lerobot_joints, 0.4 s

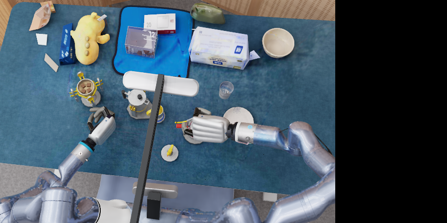R joints 34 -42 38 -107 23 -49 182, 318 -116 273, 36 7 -93, -21 98 0, 102, tips -21 68 139, -27 163 136, -27 82 75, -44 82 67, -61 88 57. L joints 5 -101 -34 -79 139 43 90, 378 257 64, 57 33 -75, 52 -85 2, 26, tips 31 94 113, 58 122 134, 54 83 87, 90 89 99, 80 91 59. Camera -82 -48 1505, 32 3 -95, 11 -99 0
{"right_j1.pos": 34.3, "right_j2.pos": -42.4, "right_j3.pos": 37.6, "right_j4.pos": -107.2, "right_j5.pos": 23.3, "right_j6.pos": -48.9, "right_j7.pos": 182.0, "right_grip.pos": 96, "right_thumb_x.pos": -21.5, "right_thumb_y.pos": 68.3, "right_thumb_z.pos": 138.8, "right_index_x.pos": -26.8, "right_index_y.pos": 162.6, "right_index_z.pos": 136.3, "right_middle_x.pos": -27.0, "right_middle_y.pos": 81.7, "right_middle_z.pos": 74.6, "right_ring_x.pos": -44.1, "right_ring_y.pos": 82.4, "right_ring_z.pos": 67.5, "right_little_x.pos": -60.5, "right_little_y.pos": 87.9, "right_little_z.pos": 56.7, "left_j1.pos": 5.1, "left_j2.pos": -101.2, "left_j3.pos": -33.7, "left_j4.pos": -79.1, "left_j5.pos": 138.6, "left_j6.pos": 42.8, "left_j7.pos": 90.4, "left_grip.pos": 25, "left_thumb_x.pos": 31.4, "left_thumb_y.pos": 94.2, "left_thumb_z.pos": 113.1, "left_index_x.pos": 58.5, "left_index_y.pos": 122.3, "left_index_z.pos": 133.6, "left_middle_x.pos": 54.2, "left_middle_y.pos": 82.8, "left_middle_z.pos": 86.8, "left_ring_x.pos": 90.1, "left_ring_y.pos": 89.1, "left_ring_z.pos": 99.4, "left_little_x.pos": 80.3, "left_little_y.pos": 90.8, "left_little_z.pos": 58.9}

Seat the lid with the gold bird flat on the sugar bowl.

{"right_j1.pos": 34.3, "right_j2.pos": -42.4, "right_j3.pos": 37.6, "right_j4.pos": -107.2, "right_j5.pos": 23.3, "right_j6.pos": -48.9, "right_j7.pos": 182.0, "right_grip.pos": 98, "right_thumb_x.pos": -21.4, "right_thumb_y.pos": 69.2, "right_thumb_z.pos": 138.5, "right_index_x.pos": -27.0, "right_index_y.pos": 161.7, "right_index_z.pos": 136.5, "right_middle_x.pos": -27.0, "right_middle_y.pos": 81.7, "right_middle_z.pos": 74.5, "right_ring_x.pos": -44.1, "right_ring_y.pos": 82.4, "right_ring_z.pos": 67.5, "right_little_x.pos": -60.5, "right_little_y.pos": 87.9, "right_little_z.pos": 56.7, "left_j1.pos": 7.9, "left_j2.pos": -97.1, "left_j3.pos": -32.1, "left_j4.pos": -93.5, "left_j5.pos": 136.4, "left_j6.pos": 32.7, "left_j7.pos": 91.2, "left_grip.pos": 32, "left_thumb_x.pos": 31.2, "left_thumb_y.pos": 94.4, "left_thumb_z.pos": 112.8, "left_index_x.pos": 58.5, "left_index_y.pos": 121.9, "left_index_z.pos": 133.4, "left_middle_x.pos": 54.2, "left_middle_y.pos": 82.8, "left_middle_z.pos": 86.7, "left_ring_x.pos": 90.1, "left_ring_y.pos": 89.1, "left_ring_z.pos": 99.4, "left_little_x.pos": 80.3, "left_little_y.pos": 90.8, "left_little_z.pos": 58.9}
